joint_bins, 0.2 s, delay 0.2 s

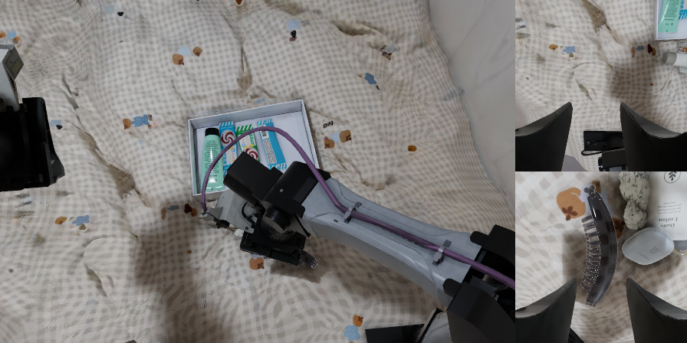R joints 48 101 73 -57 -9 -21, 190 -26 92, -7 16 -98, 93 -34 -13, 48. L joints 12 86 113 -88 6 11, 278 305 341, 49 0 -87, -1 -100 -1, 47. Camera 67 27 810, 36 -2 -93, -9 -100 -2

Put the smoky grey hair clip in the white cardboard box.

129 125 122 132 129 130 141 128 128 128 128 128 128 136
